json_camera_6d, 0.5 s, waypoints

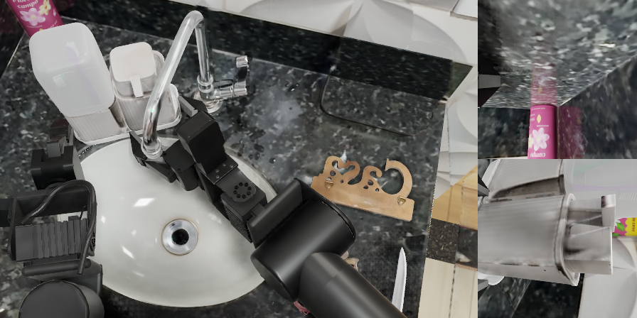R -122 -60 802, -63 -60 50, 76 -60 24, 83. L -264 -46 803, -17 -70 69, 0 -70 -71, 0. Camera 750, 0 -36 -93
{"right": {"position": [-0.122, -0.060, 0.802], "rotation": [-0.155, -0.527, -0.836, 0.762, -0.602, 0.238], "gripper": 0.083}, "left": {"position": [-0.264, -0.046, 0.803], "rotation": [-0.986, 0.120, -0.119, 0.001, -0.700, -0.714], "gripper": 0.000}}

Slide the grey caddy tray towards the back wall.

{"right": {"position": [-0.129, -0.056, 0.799], "rotation": [-0.163, -0.521, -0.838, 0.743, -0.623, 0.243], "gripper": 0.083}, "left": {"position": [-0.254, -0.048, 0.803], "rotation": [-0.986, 0.120, -0.115, -0.002, -0.701, -0.713], "gripper": 0.000}}
